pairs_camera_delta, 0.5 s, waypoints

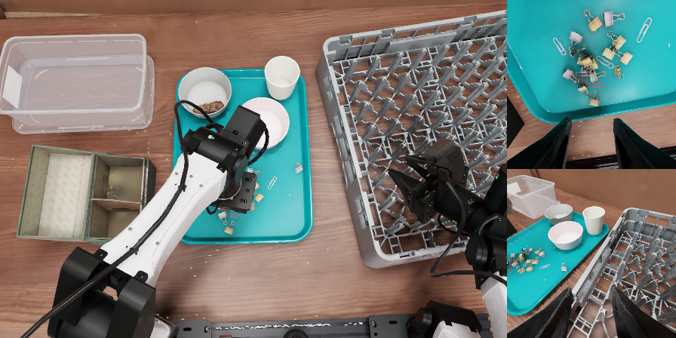R 262 -2 745, -56 -53 64, 79 -58 22, 39. L -48 56 809, 2 31 95, 98 19 -8, 41. Camera 906, -1 -30 -95

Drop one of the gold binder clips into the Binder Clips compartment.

R: position x=+5 y=+6 z=-12 rotation rx=+2.9 ry=-1.9 rz=-3.9 grip=+1 | L: position x=+10 y=+3 z=+8 rotation rx=-0.4 ry=-0.9 rz=-1.2 grip=-1
